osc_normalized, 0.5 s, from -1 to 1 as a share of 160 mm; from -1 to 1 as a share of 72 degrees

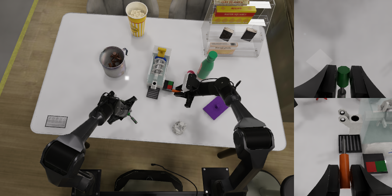R 402 -91 128, 16 75 -65, 98 -21 0, 11. L 304 142 80, 21 -19 -96, 67 -69 28, 14. Camera 13 40 978, 38 1 -92, 6 -100 1

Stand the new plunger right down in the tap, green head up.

[0.000, 0.000, 0.000, 0.000, 0.000, 0.000, 1.00, 0.338, -0.317, 0.293, -0.005, -0.407, -0.222, 1.00]
